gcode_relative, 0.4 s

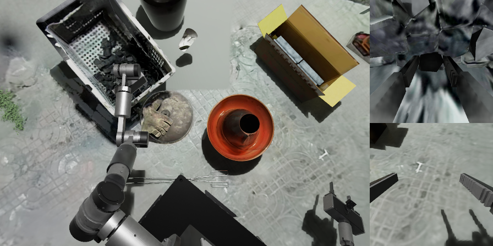R 646 -388 195, 72 1 -69, 0 -100 -1, 92. L 404 682 87, -1 -8 -100, 98 -19 0, 36. Base. Camera 338 304 1238, 9 7 -99, 63 -77 0

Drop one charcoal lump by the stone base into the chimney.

T2 G91 G1 X0.8 Y-0.6 Z35.2 A-0.2 B0.0 C-0.1 S0.0
